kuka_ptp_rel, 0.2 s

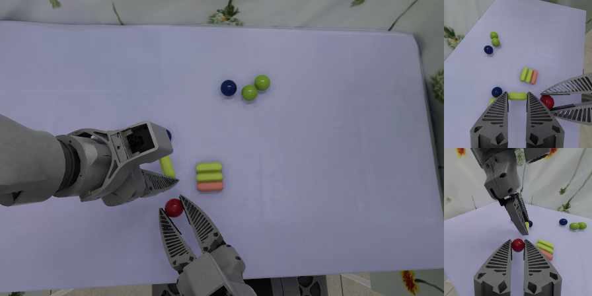R joints -69 -15 -50 -130 35 -56 -41, 451 158 63, 72 44 -54, 52 -85 0, 33. L joints -51 43 151 -99 -76 21 -28, 529 175 63, 13 -35 -93, -94 -34 0, 51. Camera 440 103 622, 21 -6 -98, -3 -100 5

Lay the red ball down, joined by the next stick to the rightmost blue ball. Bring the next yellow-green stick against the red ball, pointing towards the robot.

R: PTP_REL {A1 0.72, A2 0.87, A3 -1.93, A4 3.78, A5 -1.57, A6 2.96, A7 0.48}
R: GRIP(26.1)
L: PTP_REL {A1 1.29, A2 -0.72, A3 0.58, A4 2.96, A5 4.82, A6 -4.51, A7 -4.58}
L: GRIP(40.4)
